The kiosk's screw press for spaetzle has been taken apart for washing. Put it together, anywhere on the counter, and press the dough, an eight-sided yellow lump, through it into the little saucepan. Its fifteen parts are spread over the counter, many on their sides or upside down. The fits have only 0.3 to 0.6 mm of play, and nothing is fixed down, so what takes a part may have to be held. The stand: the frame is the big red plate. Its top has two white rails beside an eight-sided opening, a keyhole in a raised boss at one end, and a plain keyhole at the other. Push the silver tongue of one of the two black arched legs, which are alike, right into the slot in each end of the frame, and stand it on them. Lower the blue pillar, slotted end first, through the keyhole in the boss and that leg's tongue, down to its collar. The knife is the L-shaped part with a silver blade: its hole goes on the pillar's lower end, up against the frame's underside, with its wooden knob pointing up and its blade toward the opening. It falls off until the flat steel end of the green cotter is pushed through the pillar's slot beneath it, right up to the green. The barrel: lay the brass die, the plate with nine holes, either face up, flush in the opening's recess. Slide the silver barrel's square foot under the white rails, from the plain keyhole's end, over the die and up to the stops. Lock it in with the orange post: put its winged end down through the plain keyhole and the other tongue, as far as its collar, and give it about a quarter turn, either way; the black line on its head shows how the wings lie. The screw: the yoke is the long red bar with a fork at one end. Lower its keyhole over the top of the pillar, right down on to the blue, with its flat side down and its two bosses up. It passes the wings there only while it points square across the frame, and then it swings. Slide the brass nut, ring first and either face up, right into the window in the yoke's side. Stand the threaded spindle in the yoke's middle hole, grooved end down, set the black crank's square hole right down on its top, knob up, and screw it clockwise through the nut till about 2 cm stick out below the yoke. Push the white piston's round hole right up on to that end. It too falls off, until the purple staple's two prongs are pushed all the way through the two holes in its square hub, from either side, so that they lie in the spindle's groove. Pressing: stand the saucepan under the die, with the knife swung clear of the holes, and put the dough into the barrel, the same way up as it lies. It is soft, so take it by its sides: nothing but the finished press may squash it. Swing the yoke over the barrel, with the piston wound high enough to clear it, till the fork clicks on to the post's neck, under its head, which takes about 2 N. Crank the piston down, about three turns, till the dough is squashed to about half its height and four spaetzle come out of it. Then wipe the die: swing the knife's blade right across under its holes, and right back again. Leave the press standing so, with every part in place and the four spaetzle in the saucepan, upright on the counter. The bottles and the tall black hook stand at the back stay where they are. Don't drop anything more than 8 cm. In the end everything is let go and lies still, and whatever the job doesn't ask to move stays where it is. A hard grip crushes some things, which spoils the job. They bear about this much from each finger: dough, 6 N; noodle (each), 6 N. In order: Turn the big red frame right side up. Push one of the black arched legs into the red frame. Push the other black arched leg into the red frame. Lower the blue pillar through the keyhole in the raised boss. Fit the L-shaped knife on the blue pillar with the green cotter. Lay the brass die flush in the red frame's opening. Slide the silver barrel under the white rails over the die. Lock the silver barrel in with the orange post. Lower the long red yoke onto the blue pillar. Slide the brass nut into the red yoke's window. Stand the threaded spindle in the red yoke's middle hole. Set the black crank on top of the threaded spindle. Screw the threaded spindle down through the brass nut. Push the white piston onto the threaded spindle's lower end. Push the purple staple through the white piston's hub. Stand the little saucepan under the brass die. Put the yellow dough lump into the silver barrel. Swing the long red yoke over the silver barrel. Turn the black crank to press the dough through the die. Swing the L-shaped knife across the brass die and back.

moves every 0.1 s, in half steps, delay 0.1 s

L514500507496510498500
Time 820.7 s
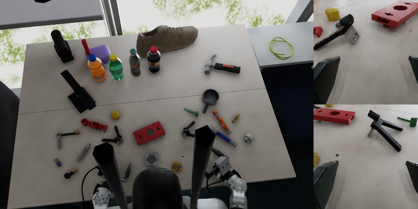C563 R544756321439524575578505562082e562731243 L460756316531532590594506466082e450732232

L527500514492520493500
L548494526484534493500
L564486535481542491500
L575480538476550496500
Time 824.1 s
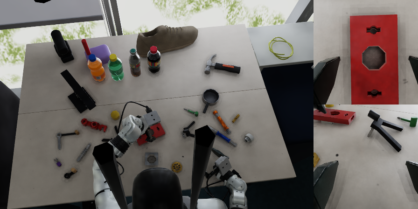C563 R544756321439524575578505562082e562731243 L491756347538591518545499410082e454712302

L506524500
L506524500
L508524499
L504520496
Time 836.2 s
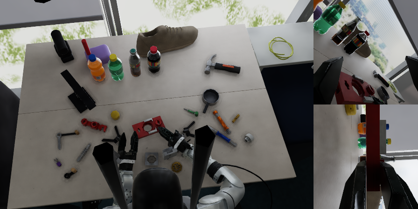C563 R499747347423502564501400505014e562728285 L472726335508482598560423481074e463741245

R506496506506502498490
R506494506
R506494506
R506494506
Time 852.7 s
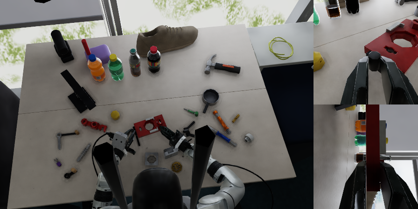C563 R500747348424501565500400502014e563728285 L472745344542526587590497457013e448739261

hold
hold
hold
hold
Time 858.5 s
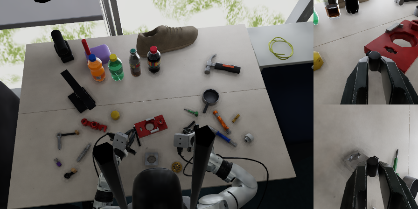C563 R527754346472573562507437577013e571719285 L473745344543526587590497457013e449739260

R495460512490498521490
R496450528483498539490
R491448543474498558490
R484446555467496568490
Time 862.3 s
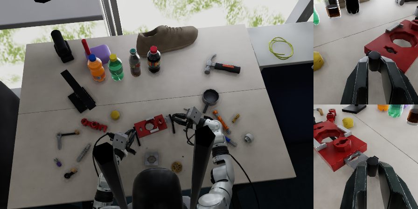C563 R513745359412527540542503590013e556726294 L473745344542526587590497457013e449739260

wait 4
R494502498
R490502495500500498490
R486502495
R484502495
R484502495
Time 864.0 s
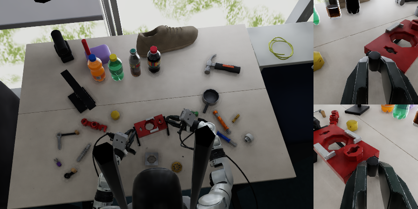C563 R507745357413527541543503590013e555728292 L473745344542526587590497457013e448739260

R498502498
R498502498
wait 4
R498500496500502500490 L502500500500502500490
R498500494502508502490 L500498502502504502490
R498502494500506502490 L500502502
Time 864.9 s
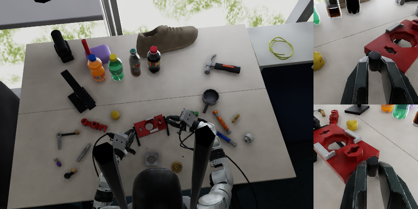C563 R507745356414527542544502590013e555728291 L472745344542526587590497457013e448739260

R498506498 L502504502
R500506500 L504504502
R500506500 L502504500
R500506498 L504502500
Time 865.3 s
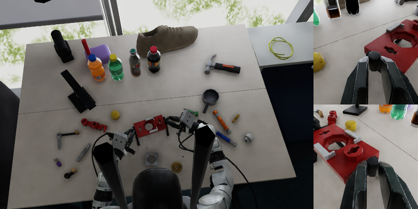C563 R507745356414526544546502589013e556729290 L472745344543525587590498456013e448739261

R500506498 L502502500
R500504498 L504502500
R500506498 L504502500
R500506498
R500504498
R500504498
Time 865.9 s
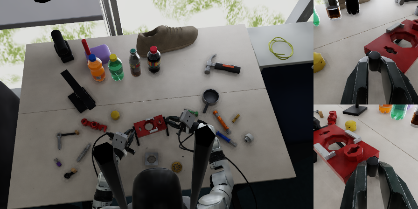C563 R507745356414526544546502589013e556729290 L472745344543525587590498456013e448739261

R500504498
R500504498
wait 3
R500502500500500500514 L500502500498500500514
R500502500500500500512 L500502500498500500512
R500502500500500500509 L500502498500500500509
R504502502 L496502498
R506502504 L496502498
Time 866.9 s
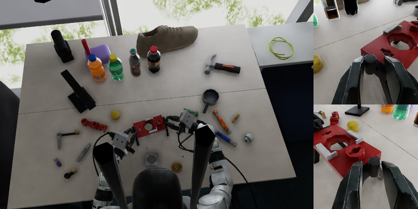C563 R506745355413526542544503590023e555729290 L473745344544525586589498455023e448739261

R506502504 L496504498
R506500504 L496504500
R506500504 L496502500
R516496497 L491498489
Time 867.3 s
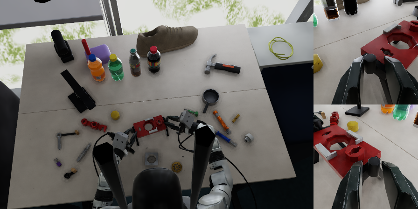C563 R506745355413526542545503589023e556729289 L473745344544525586589498455023e448739260

R525492492 L486492477
R533486484 L482486471
R537480485 L482480471
R547474483502502500500 L486482477
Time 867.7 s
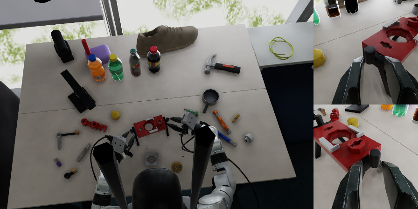C563 R511747353414530542545505589023e559729287 L471744340544526586589498455023e447739257

R551460486506502500500 L487486481
R573458487506502494500 L493490489
R593466485505502490500 L494494496
R617478485501504484500
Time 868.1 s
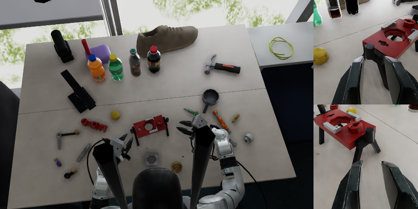C563 R524746348417537542547505588023e566726283 L470742337544525586589498455023e446738254

R631484486499506482500
R641490486497506480500
R644494483498506478500
R634498482498506478500
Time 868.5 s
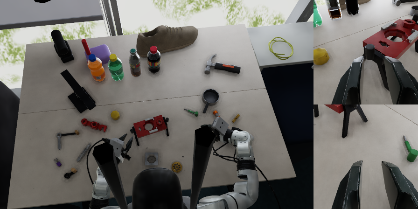C563 R547748344424550541550505586023e573720280 L469742337544525586589498455023e446738254

R624504481496506478500
R605506484495506480500
R591506487497506480500
R563516489497504482500
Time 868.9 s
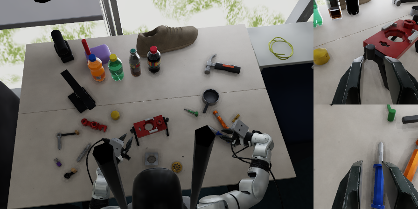C563 R566751340432561541555505584023e575715281 L469742337544525586589498455023e446738254

R544522495497504484500
R520520501499502488500
R504518506501500492500
R497506510504498494500
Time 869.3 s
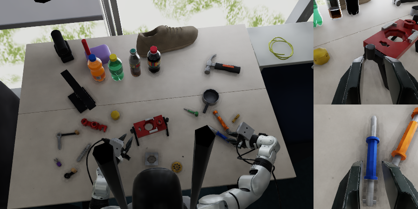C563 R571756339437567539557505582023e574714283 L469742337544525586589498455023e446738254

R499496510504498496500
R501488510506498496500
R501488510508498499500
R501488508508498499500
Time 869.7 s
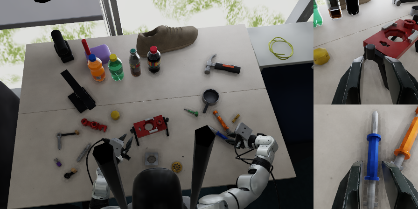C563 R571757339438568538556505582023e574715284 L469742337544525586589498455023e446738254

R501488508508498499500
R499488508506500498500
R502490506
R502494502e504490500
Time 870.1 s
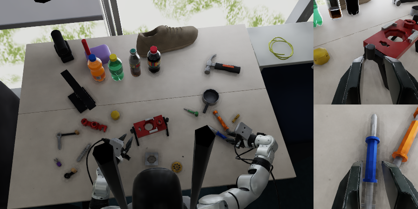C563 R571756340438568540556502583023e574714284 L469742337544525586589498455023e446738254

R504496502
hold
hold
hold
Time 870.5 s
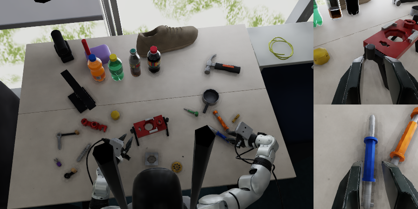C563 R571756340438568540556502583023e575714283 L469742337544525586589498455023e446738254

hold
R492506503500502498500
R487514507500506496500
R483520509498510494500
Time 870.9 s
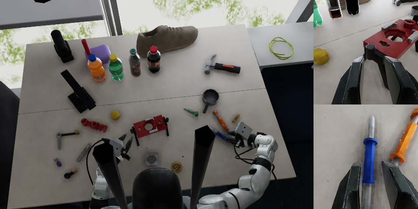C563 R570757340440568541557501582023e575714282 L469742337544525586589498455023e446738254

R483518509498512494500
R483514507498508494500
R487512507
R491512507
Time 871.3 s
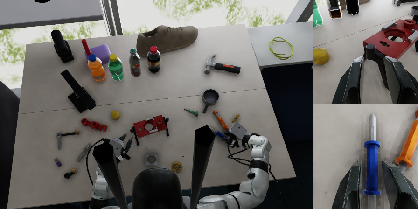C563 R567760342444570544561500579023e575716280 L469742337544525586589498455023e446738254

R493514508
R496512506
R496512504
R496512504
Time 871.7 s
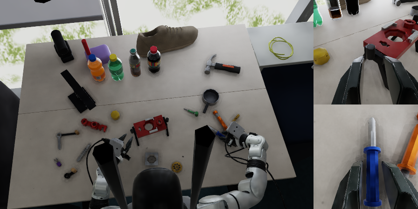C563 R566761343444570544562500578023e574717281 L469742337544525586589498455023e446738254

R496510502500500498477
R500506500500500498477
R502504500500500498488
R502504498498500498488
